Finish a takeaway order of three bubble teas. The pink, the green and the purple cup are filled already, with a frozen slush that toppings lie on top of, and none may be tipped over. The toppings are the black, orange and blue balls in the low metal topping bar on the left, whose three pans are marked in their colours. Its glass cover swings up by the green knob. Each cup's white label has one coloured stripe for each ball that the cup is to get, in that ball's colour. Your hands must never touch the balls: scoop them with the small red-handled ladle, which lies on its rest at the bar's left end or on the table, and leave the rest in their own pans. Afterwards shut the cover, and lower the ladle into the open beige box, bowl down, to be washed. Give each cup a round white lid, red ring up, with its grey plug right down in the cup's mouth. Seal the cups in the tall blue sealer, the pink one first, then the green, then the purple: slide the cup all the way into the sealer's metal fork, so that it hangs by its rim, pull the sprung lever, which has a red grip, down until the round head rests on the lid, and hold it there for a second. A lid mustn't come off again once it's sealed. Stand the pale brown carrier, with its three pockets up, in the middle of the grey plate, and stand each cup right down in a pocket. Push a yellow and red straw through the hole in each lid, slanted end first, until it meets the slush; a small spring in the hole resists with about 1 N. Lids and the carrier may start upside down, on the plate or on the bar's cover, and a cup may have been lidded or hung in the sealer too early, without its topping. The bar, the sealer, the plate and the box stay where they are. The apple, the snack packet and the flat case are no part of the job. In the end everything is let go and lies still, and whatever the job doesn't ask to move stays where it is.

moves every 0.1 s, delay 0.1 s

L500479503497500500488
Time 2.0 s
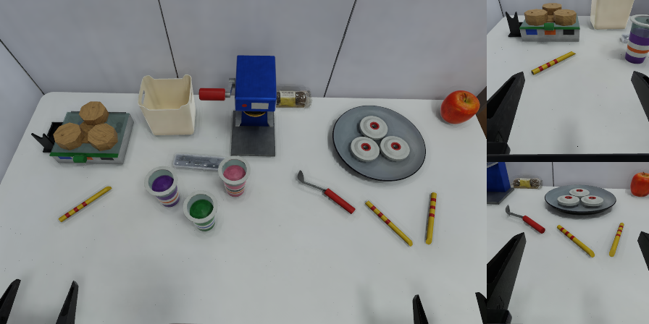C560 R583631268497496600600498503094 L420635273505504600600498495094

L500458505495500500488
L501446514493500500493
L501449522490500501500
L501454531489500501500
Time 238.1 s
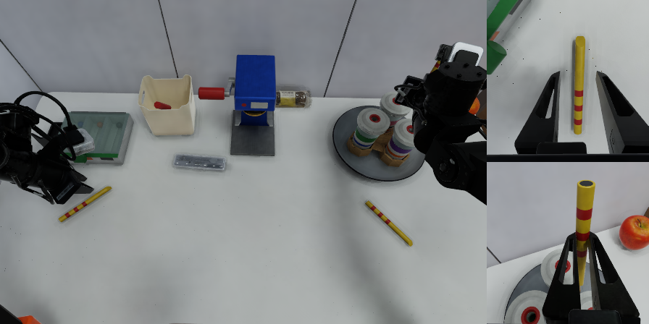C560 R593607365538523590592500461010 L418651325526594523567500425031

R492501516509499496490
R493506514506499497490
R496505508504500498490
R497505504
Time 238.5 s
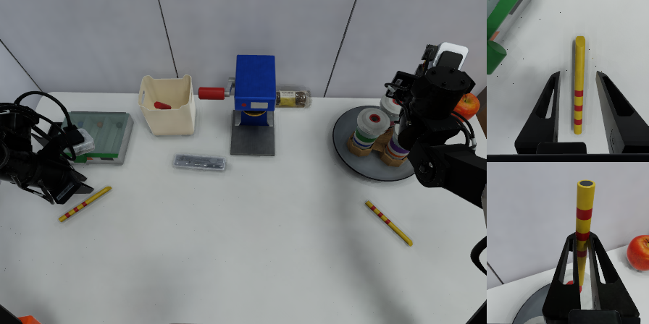C560 R591607370538511592592500461010 L418651325526594523567500425031

R498507503502500499490
R498507503
R497511504501500499490
R497510504
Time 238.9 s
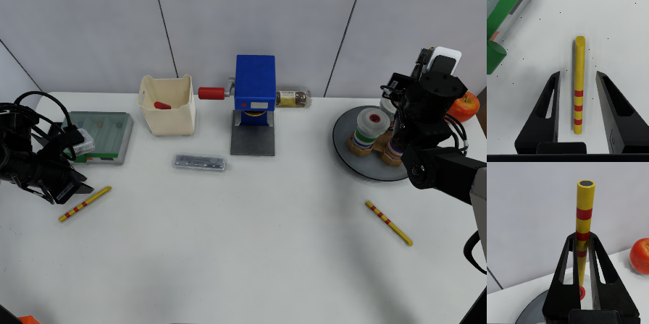C560 R590609371539508592592500461010 L418651325526594523567500425031

R497508503501499500490
R499504501
R499502500
hold
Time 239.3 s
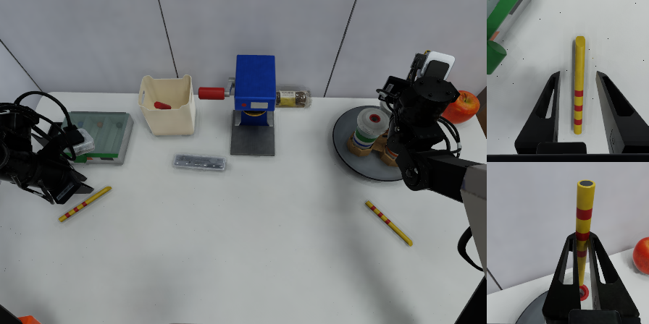C560 R590611372539507592592500461010 L418651325526594523567500425031

hold
R501503499
R502505498
R503506498
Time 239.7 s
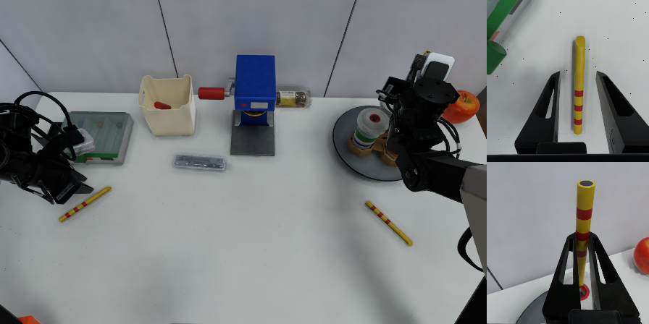C560 R590612371538507592592501462010 L418651325526594523567500425031

R502506499
R501507499
R501508500
R501509500
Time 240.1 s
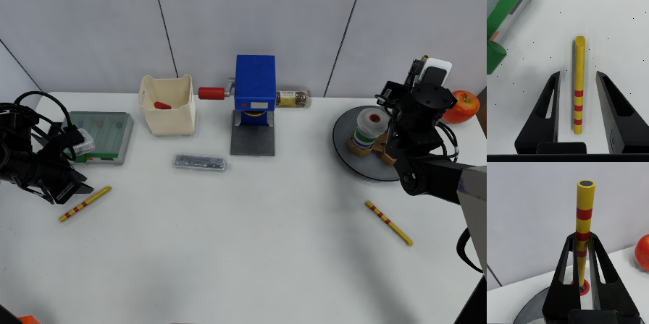C560 R590613371538507592593501462010 L418651325526594523567500425031

R501509500
R501508500
R501508500
R501509500
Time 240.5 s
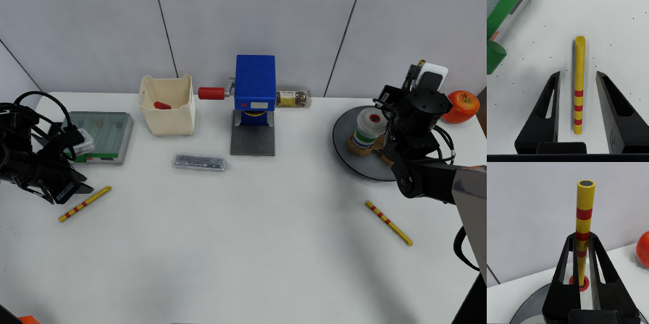C560 R590616371538507592593501462010 L418651325526594523567500425031

R501509500
R500509500
R500510500
R501511500
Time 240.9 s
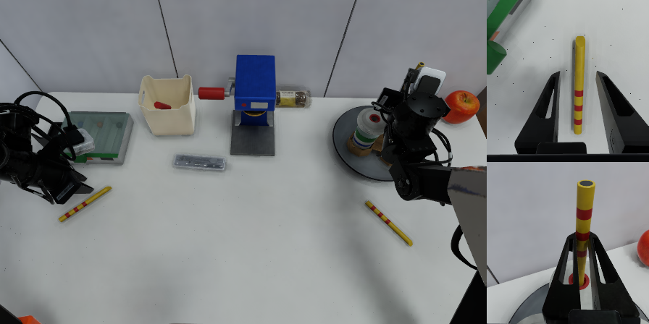C560 R590618371538506592592501462010 L418651325526594523567500425031

R500512500
R500511500
R500510500
R500511500
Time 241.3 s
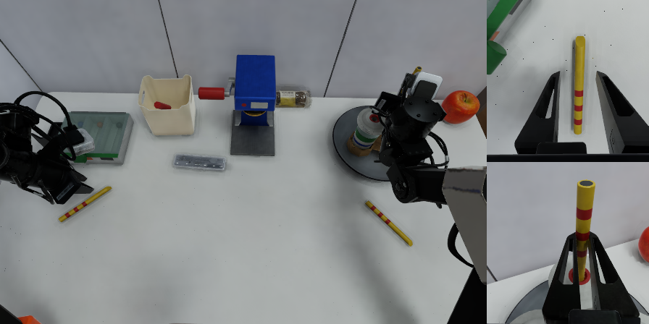C560 R590621371538506592592501462010 L418651325526594523567500425031

R501511500
R501510500
R500510500
R500511500
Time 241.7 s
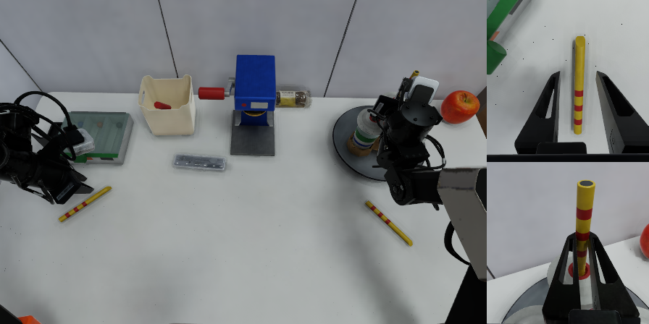C560 R590623371538505592592502462010 L418651325526594523567500425031

R500513500
R500512500
R500512500497500499490
R500512500497500499490
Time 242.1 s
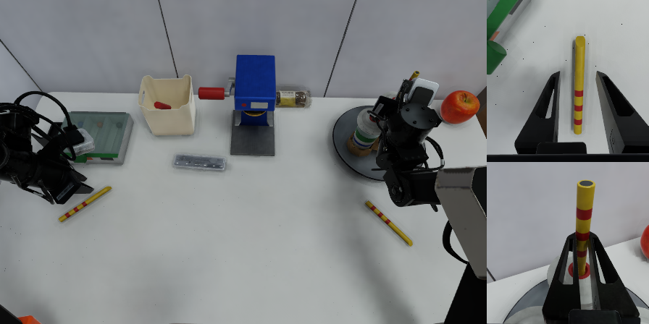C560 R590623371538504592592502462010 L418651325526594523567500425031

R500512500497500499490
R500512500496500499490
R500500500500500500490
hold
